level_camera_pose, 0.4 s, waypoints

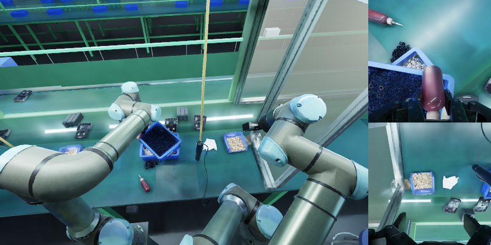R 292 571 455, -4 87 49, -100 -1 -7, 88. L -282 794 633, -4 100 -5, -81 0 59, 37. Camera 999, -2 75 66, 100 3 0
R573643364496587549400499493088 L429698408496600495419500559037

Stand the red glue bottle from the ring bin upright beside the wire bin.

L410710403528588539419500559000
